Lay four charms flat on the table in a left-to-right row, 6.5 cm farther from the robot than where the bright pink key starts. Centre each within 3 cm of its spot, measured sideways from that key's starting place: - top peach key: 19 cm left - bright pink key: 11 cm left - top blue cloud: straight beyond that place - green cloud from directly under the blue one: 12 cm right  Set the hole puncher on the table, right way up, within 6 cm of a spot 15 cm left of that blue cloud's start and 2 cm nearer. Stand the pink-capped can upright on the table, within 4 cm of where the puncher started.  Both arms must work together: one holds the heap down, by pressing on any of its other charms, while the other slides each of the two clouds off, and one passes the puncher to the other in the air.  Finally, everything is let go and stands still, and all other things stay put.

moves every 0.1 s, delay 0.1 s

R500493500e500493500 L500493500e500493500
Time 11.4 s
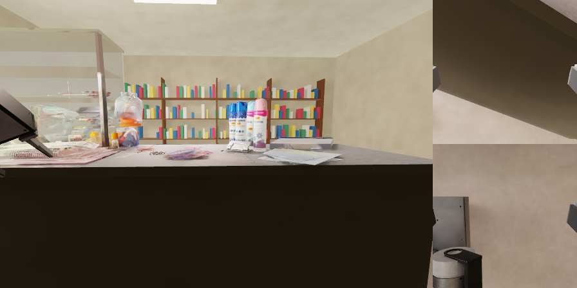C506 R618523283501596528600499500082e674512235 L399519353501561579588461529082e359546324 E500506

R499485500e500486499 L498485499e499486499
R499483500e502482499 L498482499e498482500
R500481499e503480499 L497481499e498481500
R499481499e501481498 L497481499e498481500
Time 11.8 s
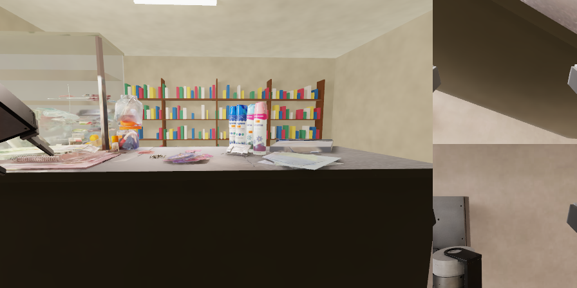C506 R624523284501596527600499501082e679512236 L404519354500561579588462529082e365546324 E500506

R499482500e502481498 L498482498e498482500
R499480500e503480499 L498481499e498480500
R499481499e502481499 L497481499e498481500
R499483499e503481499 L497482498e498482501
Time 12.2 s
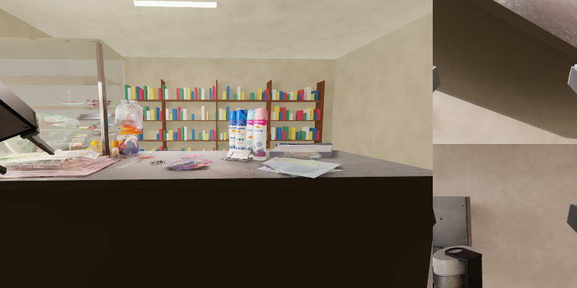C506 R623523286500596527600499501082e678513238 L403519354500561579587462530082e363547324 E500506

R500480500e503480499 L498481499e498481501
R500481500e502481499 L498481499e498481500
R500483500e504481498 L497482499e498482501
R499481499e504479498 L497481499e498481501
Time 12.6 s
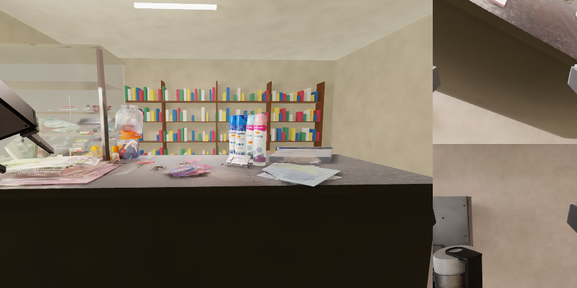C506 R623525282501596527600499499082e677516234 L404522355501561579588462528082e364549326 E500506

R499481499e502480499 L498481499e498481500
R500482500e504481499 L498482498e498481501
R500480500e504479499 L497481498e498480501
R499481499e503480499 L497481499e498481501
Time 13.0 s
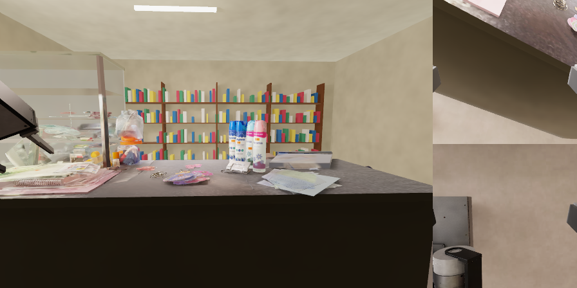C506 R623522284501596527600499501082e678512237 L403518353500561579588462529082e364545323 E500506

R499483499e505480499 L498482499e498482501
R499481500e505478499 L498481499e498480501
R499480500e503479499 L497481499e498481501
R500481499e502481498 L497481499e498481500
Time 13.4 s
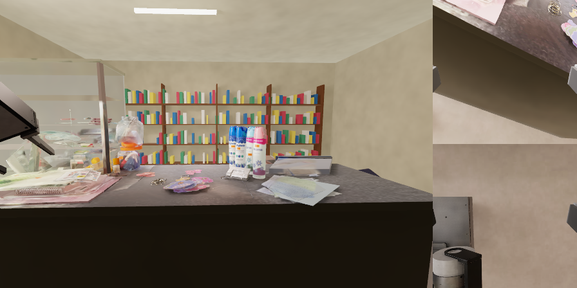C505 R622522285501596527600499501082e677512237 L402519353500561579588462529082e363546323 E500506

R500483500e504481498 L498482498e498481501
R499481500e504479499 L498481499e498480501
R499480499e502480499 L498481499e498481500
R500481499e501481499 L497481499e498481500
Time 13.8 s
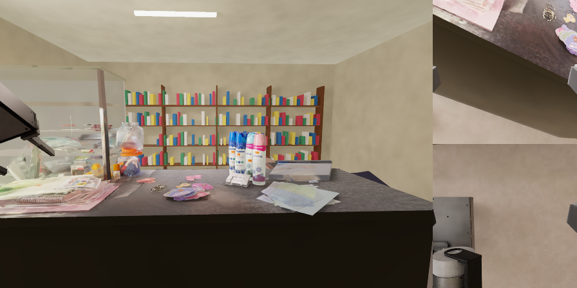C506 R623522282501596528600499500082e677512233 L404518353501561579588462528082e364545324 E500506

R500482500e503482499 L497482499e498482500
R499481500e503480499 L498481499e498481501
R499481499e502481498 L498481499e499481500
R500482499e503481498 L497482498e498482500
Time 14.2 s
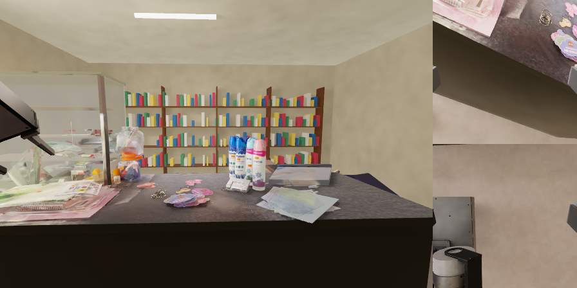C507 R625524281501596527600499499082e679514232 L406521353501561579588462528082e366548324 E500506

R500481500e503479499 L497481499e498480500
R499481500e502481499 L498481499e498481500
R499481499e501482499 L498481499e499481500
R499482500e503482499 L497482498e498482500
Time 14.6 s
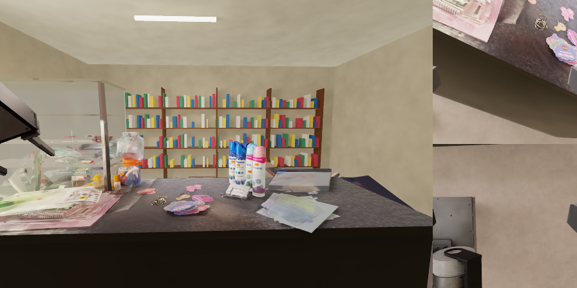C506 R622522285501596527600499500082e677512237 L402518355501561579588462529082e362546326 E500506

R500481500e503480499 L497481499e498481500
R499482499e504480498 L498482499e498481501
R499481499e504479498 L498481499e498480501
R499481500e503480499 L497481499e498481500
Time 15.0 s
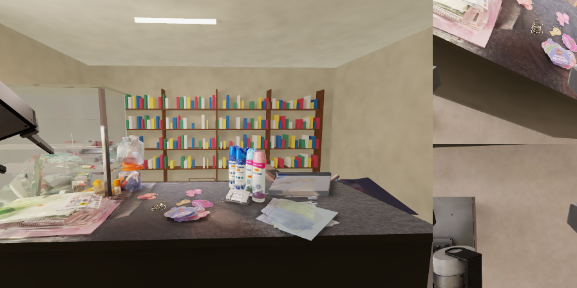C506 R623522283501596527600499499082e677512234 L404518356502561579588462527082e364546327 E500506

R500481500e502481499 L497481499e498481500
R500482500e504482498 L498482498e498481501
R499481499e503479499 L498481498e498480501
R499481499e502481499 L498481499e498481500
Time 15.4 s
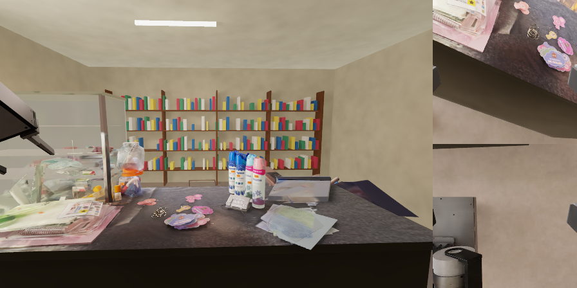C506 R621523283501596528600499499082e675513234 L403519356502561579588462527082e362547328 E500506

R500481500e501482499 L497481499e499481500
R500484500e503484498 L497483499e498483500
R499489499e502488498 L498489499e498489500
R499496499e503495499 L497496498e498496501
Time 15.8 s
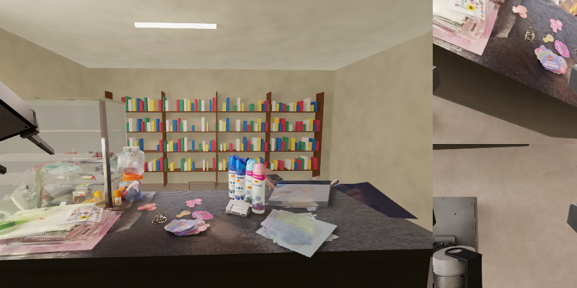C506 R621521285501596527600499500082e676512236 L402518356501561579588462529082e362545326 E500506

Re505496499 L498498499e498498501
Re505497499 L498499499e498498501
Re505496499 L497499499e498498501
Re505496498 L497499499
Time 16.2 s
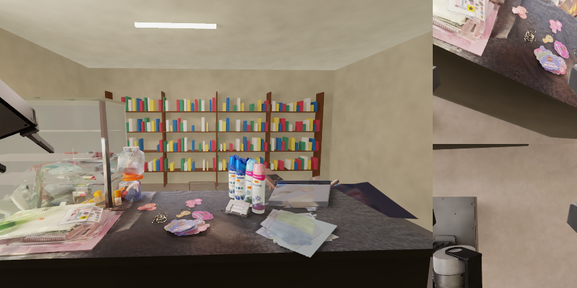C506 R621521285501596527600499500082e676511236 L402517356501561579588462528082e362545326 E500506

hold
hold
R499503500
R500503500
hold
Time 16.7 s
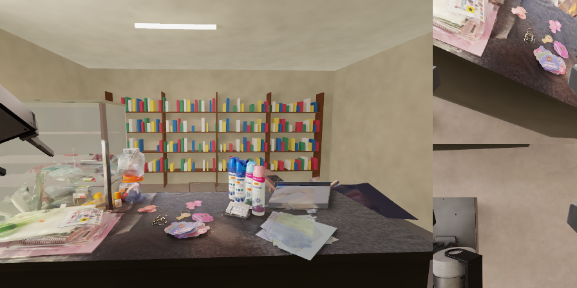C506 R623524281501596528600499500082e678514232 L404520351501561579588462528082e364548322 E500506

hold
hold
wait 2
E546677
E546677
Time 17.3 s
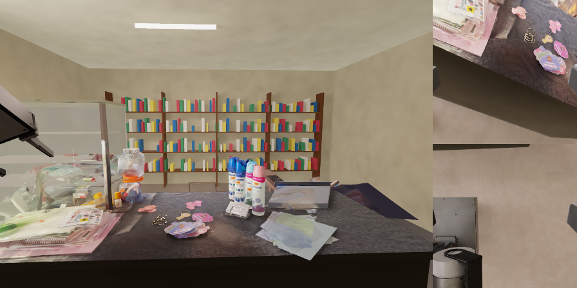C506 R623524281501596528600499500082e678514232 L404521351501561579588462528082e364548322 E501510

E519634
E501564
E500516
hold
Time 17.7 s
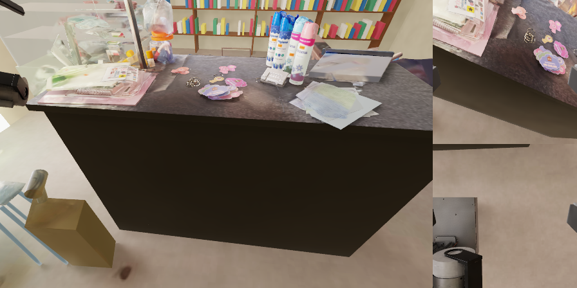C540 R629514257505596527599499484082e676504201 L423510361513561578591462514082e380537339 E509541

hold
B505500501
B510500501
B515501501
B519501501
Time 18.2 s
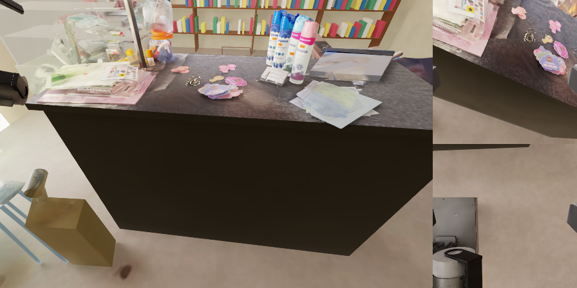C541 R629514258505596527599499484082e676503201 L423510362513561578591462514082e380537339 E509541

B520501501
B521501501
B521501501
B520501501
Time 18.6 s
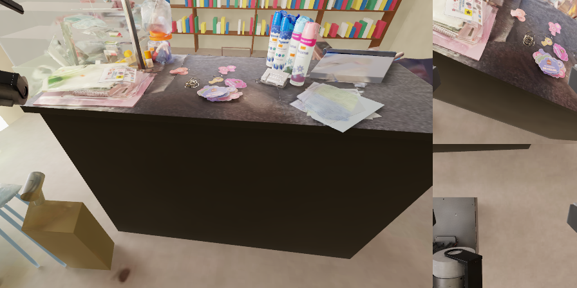C541 R629516258505596527599499484082e676506201 L424512363514561578591462513082e380540341 E509541

B520502501
B520502501
B520502501
B521502501
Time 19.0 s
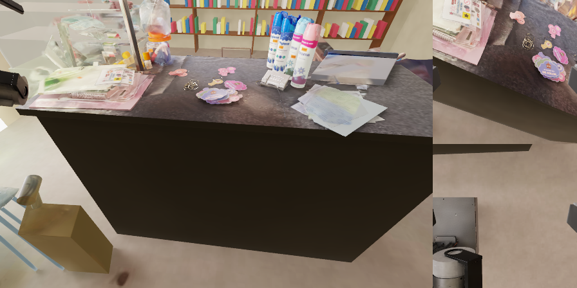C541 R633519258505596527599499484082e680509202 L428516363514561578591462514082e384543341 E509541

B521501501
B521501502
B520501502
B520502501
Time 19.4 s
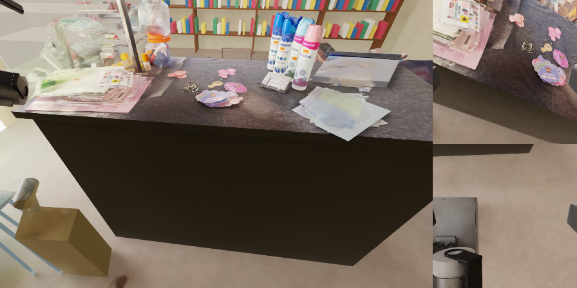C541 R626517253505596527599499485082e673507197 L420514356513561578591462515082e376541333 E509541

B520502501
B520502501
B520502501
B520502501
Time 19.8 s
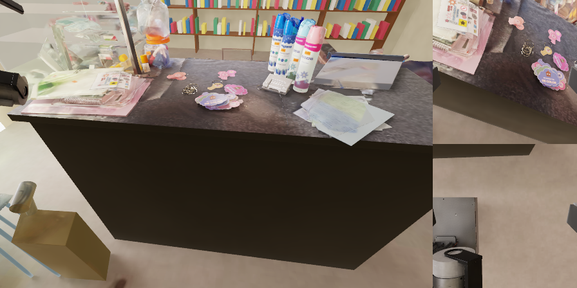C541 R627517256505596527599499485082e675507200 L421513359513561578591462515082e378540336 E509541

B520502502
B520501502
B521501502
B521501501
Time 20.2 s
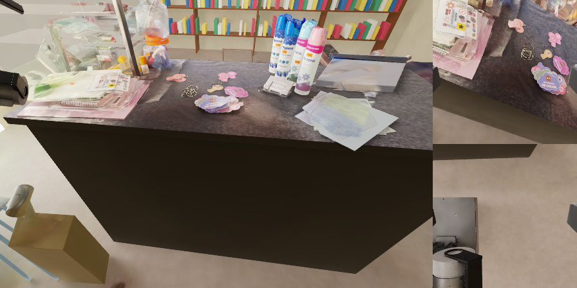C541 R627517258505596527599499484082e673507201 L422513364514561578591462513082e378541342 E509541

B521501501
B520502501
B520502501
B520502501
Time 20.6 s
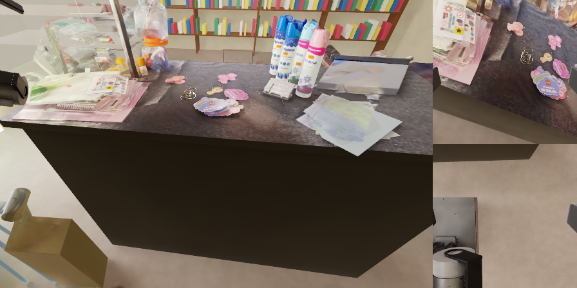C541 R630513252505596527599499484082e677502195 L426509357514561578591462513082e382536336 E509541

B520502501
B520502501
B520501502
B520501502
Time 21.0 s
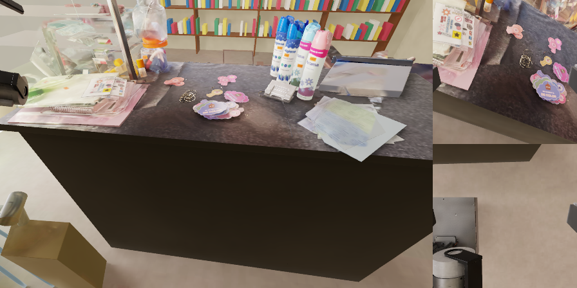C541 R628517257505596527599499485082e675506201 L422513360513561578591462515082e378540338 E509541

B521501502
B521502501
B521502501
B521502501
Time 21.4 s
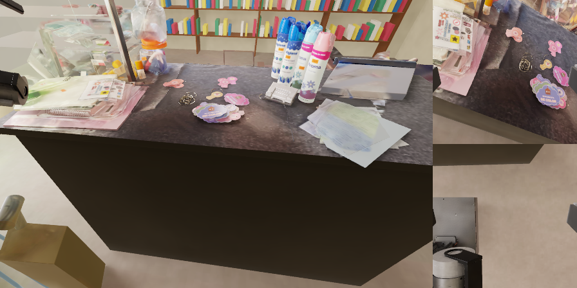C542 R628515258505596527599499484082e675505201 L423512363514561578591462514082e379539340 E509541

B520502501
B520501501
B520501502
B520501502
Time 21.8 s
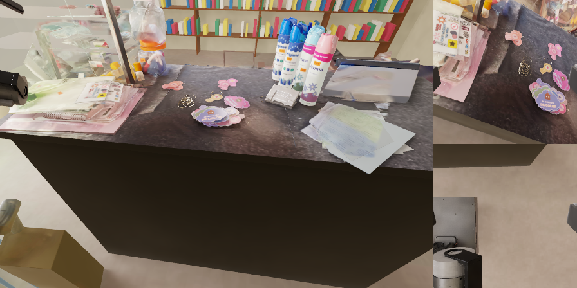C542 R633517262505596527599499486082e681507206 L426514363512561579591462515082e382541340 E509541

B520502501
B520502501
B520502501
B521502501
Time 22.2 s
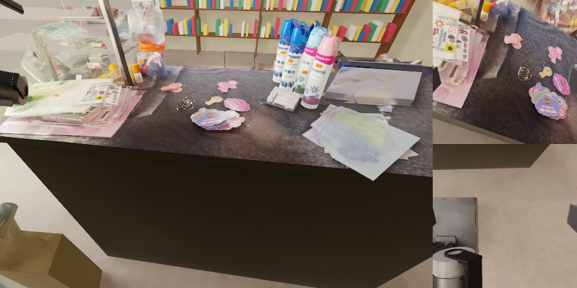C541 R628515259505596527599499485082e675505203 L422512361513561578591462515082e378539339 E509541

B521501502
B521501502
B520501502
B520502501
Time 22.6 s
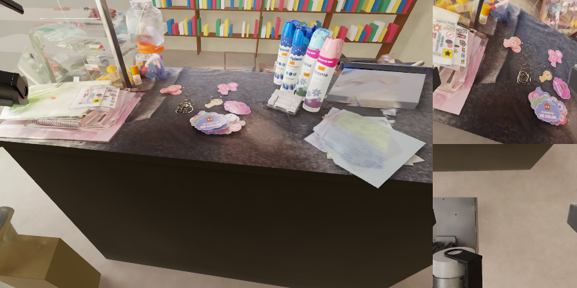C541 R630516260504596527599499487082e678506205 L422512360512561579591462516082e379540336 E509541

B520502501
B520502501
B520502501
B520502501
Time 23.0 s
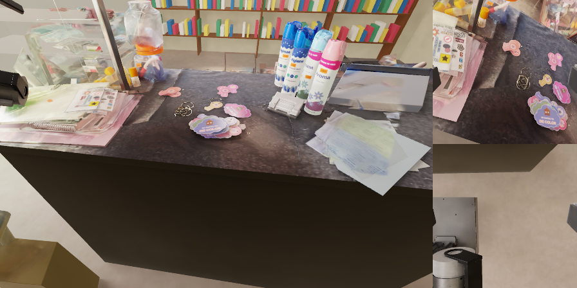C542 R630515259505596527599499485082e677505203 L424512362513561578591462514082e380539340 E509541

B520501501
B521501502
B521501502
B521502502
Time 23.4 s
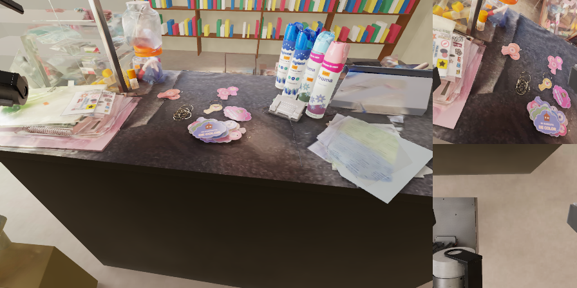C542 R628516257505596527599499484082e674506200 L423513362514561578591462514082e379540340 E509541

B521502501
B520502501
B520502501
B520501501
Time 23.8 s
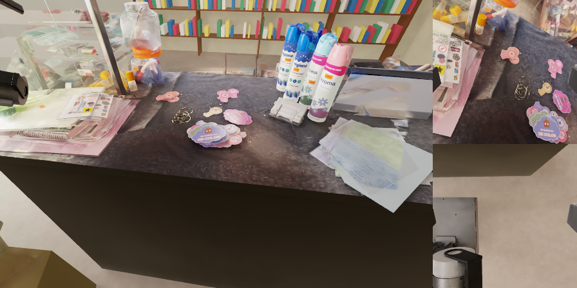C541 R629516258505596527599499484082e676505201 L424512362513561578591462514082e380539339 E509541

B520501501
B520501501
B520502502
B520502502
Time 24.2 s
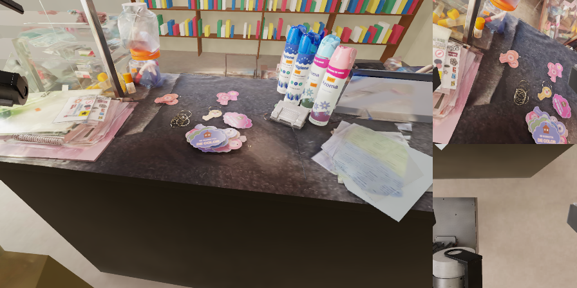C541 R631512255505596527599499484082e678502198 L427509361514561578591462513082e382536339 E509541

B521502502
B521502501
B521501501
B520501501
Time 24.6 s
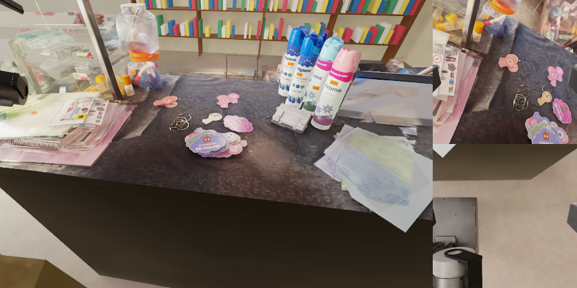C541 R628514257505596527599499484082e674504200 L422511362514561578591462514082e379538339 E509541

B520501501
B520502501
B520502501
B520502501
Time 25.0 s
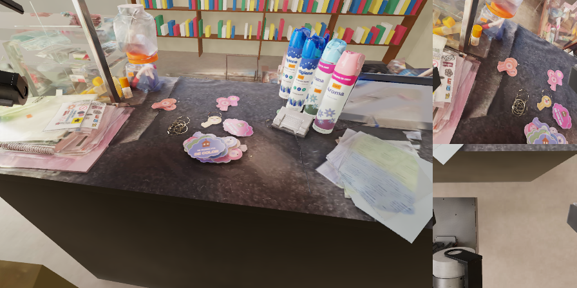C541 R627515259505596527599499485082e675505203 L421511362513561578591462515082e378539340 E509541

B521502502
B521502502
B521501501
B520501501
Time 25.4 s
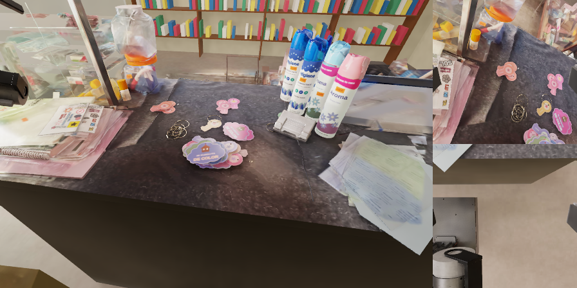C541 R623513256505596527599499484082e670503199 L419509361514561578591462513082e375537339 E509541

B520501501
B520502501
B520502501
B520502502
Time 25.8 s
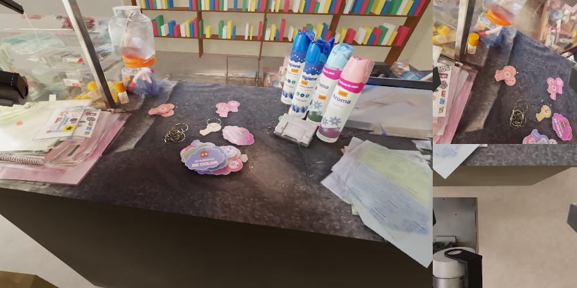C542 R627516262505596527599499485082e674506205 L421513365513561578591462514082e377540343 E509541

B521502502
B521501501
B521501501
B520501501
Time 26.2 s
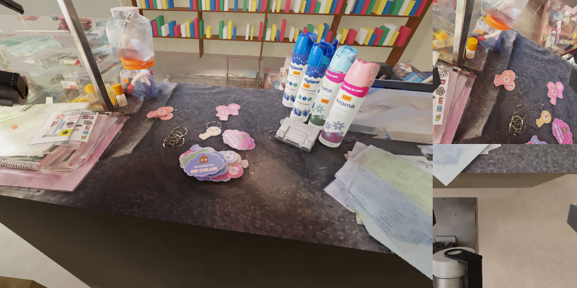C541 R627514258505596527599499485082e674504201 L422510361513561578591462514082e378538339 E509541

B520502501
B520502502
B520502502
B520502501
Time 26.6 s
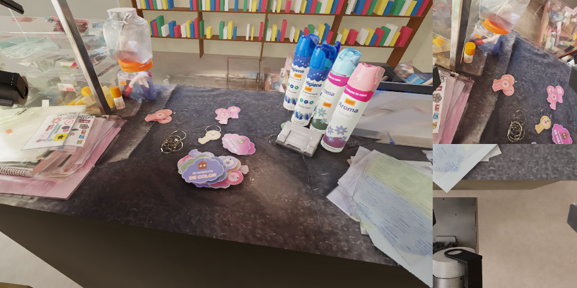C541 R631513255505596527599499484082e678503198 L426510359514561578591462514082e382537337 E509541

B520501501
B520501501
B521501501
B521502501
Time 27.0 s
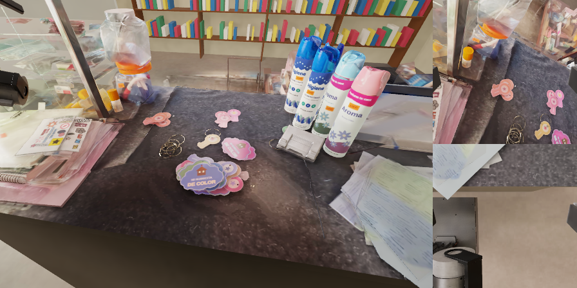C542 R625516256505596527599499485082e672506200 L419512360513561578591462514082e375540337 E509541

B516502501
B511502501
B506501501
hold
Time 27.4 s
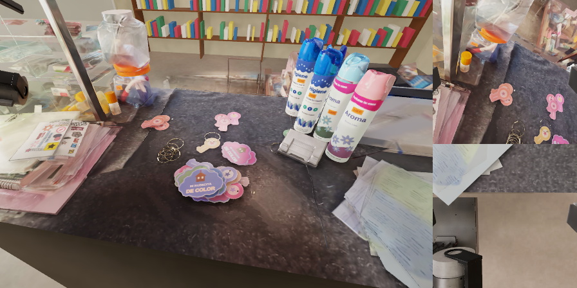C541 R624514253505596527599499484082e671504196 L419511358514561578591462514082e375538336 E509541

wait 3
L504500500500501501500e501498500
L515501502499504504500e503496500
L529504504498508508500e507493500
L542509505497512511500e510490500
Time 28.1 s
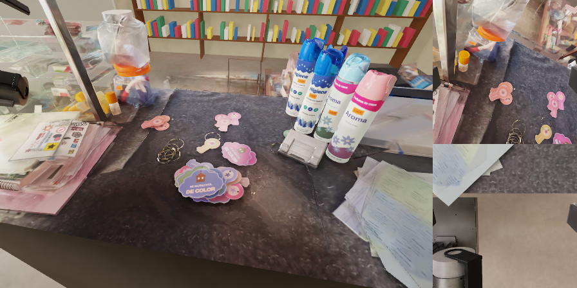C541 R624514253505596527599499484082e671504196 L423512358514562577593465511082e376537336 E509541

L554514505495515514500e513486499
L563520504494517516500e516483499
L569528503493518517500e519481498
L571538501491519517500e522480497
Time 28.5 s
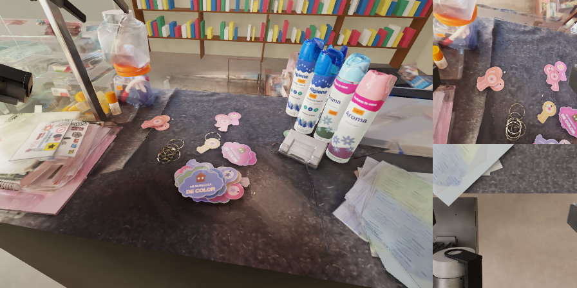C541 R624514253505596527599499484082e671504196 L447519360518571568598485489082e381532335 E509541

L571546499489519517500e524479496
L569552499488518516500e526478495
L564557499487516514500e528478494
L557561500486514512500e528479493
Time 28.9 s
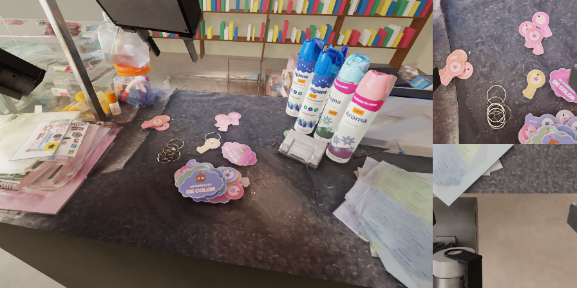C541 R624514253505596527599499484082e671504196 L478540359517585549592504462082e391524333 E509541

L550561504487512510500e529479492
L543559508489509507500e529481491
L536556514490506504500e529482491
L530551521492503502500e529484490
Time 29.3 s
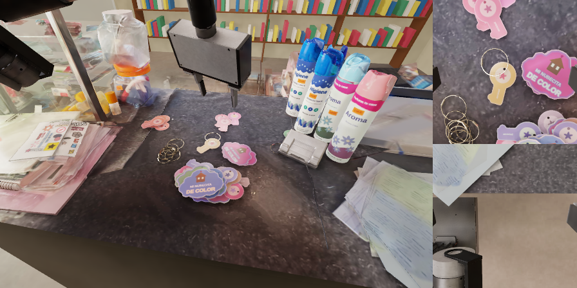C541 R624514253505596527599499484082e671504196 L501569362514595527583504444082e405515330 E509541

L524544528495501501500e528485490
L518536533498500499500e527487490
L513528538501498498500e523488490
L509521540503498498500e522490491
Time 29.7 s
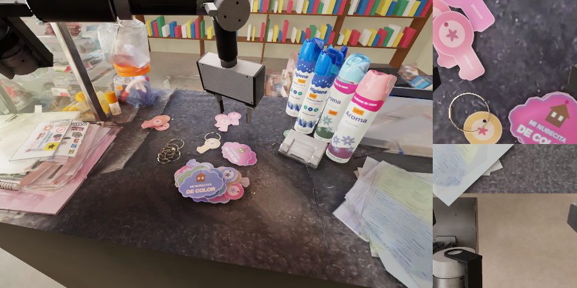C541 R624514253505596527599499484082e671504196 L510584373516596523582500443082e414510326 E509541

L506514539504498497500e519492492
L503508537505497497500e515494493
L501503532505498498500e513495494
L500501524503499498500e510496495
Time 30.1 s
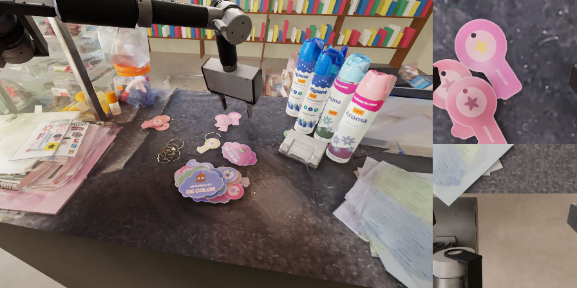C541 R624514253505596527599499484082e671504196 L513589388519594529584500445082e422507323 E509541

L499500514e505497497
L499499506e502499499
hold
hold
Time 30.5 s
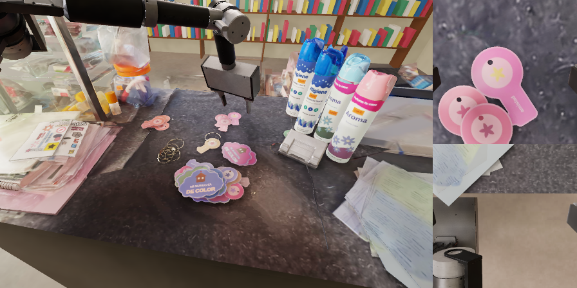C541 R624514253505596527599499484082e671504196 L513589394520593531584499446082e424507322 E509541

hold
hold
L499503500501500501483
L499506500500500501483
L499507500499500501476
